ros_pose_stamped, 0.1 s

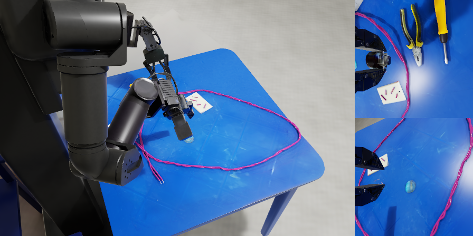R 280 -60 141, 36 30 -88, -93 12 -34, 29. L 282 183 101, 15 -33 -93, 98 -9 19, 35. Camera -17 -745 1040, 23 59 -77, 93 -36 0
right_pose: {position: {x: 0.2803, y: -0.0597, z: 0.1406}, orientation: {x: -0.663, y: 0.708, z: -0.015, w: 0.243}}
right_gripper: {position: 0.0288}
left_pose: {position: {x: 0.2818, y: 0.1827, z: 0.1009}, orientation: {x: 0.737, y: 0.650, z: -0.054, w: 0.177}}
left_gripper: {position: 0.0347}

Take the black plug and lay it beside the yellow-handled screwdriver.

right_pose: {position: {x: 0.2797, y: -0.0716, z: 0.1426}, orientation: {x: -0.662, y: 0.709, z: -0.017, w: 0.243}}
right_gripper: {position: 0.0297}
left_pose: {position: {x: 0.2738, y: 0.2174, z: 0.0952}, orientation: {x: 0.731, y: 0.659, z: -0.065, w: 0.165}}
left_gripper: {position: 0.0000}
